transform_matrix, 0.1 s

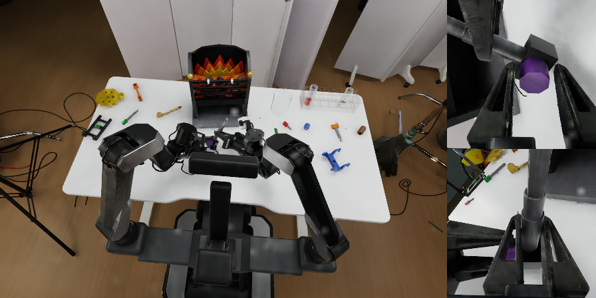R 383 41 75, 54 82 -18, 58 -52 -63, 17. L 345 77 57, 62 -51 -60, -65 9 -75, 35. Camera -163 -15 902, 50 3 -87, 8 -100 1
right matrix: 0.612 0.578 0.540 0.383 -0.232 -0.522 0.821 0.041 0.756 -0.628 -0.185 0.075; gripper: 0.017
left matrix: -0.438 -0.654 0.617 0.345 -0.855 0.091 -0.510 0.077 0.278 -0.751 -0.599 0.057; gripper: 0.035

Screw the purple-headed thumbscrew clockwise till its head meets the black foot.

right matrix: 0.612 0.578 0.539 0.383 -0.231 -0.522 0.821 0.041 0.756 -0.627 -0.186 0.075; gripper: 0.000
left matrix: -0.437 -0.654 0.618 0.346 -0.856 0.090 -0.510 0.077 0.278 -0.751 -0.599 0.056; gripper: 0.000
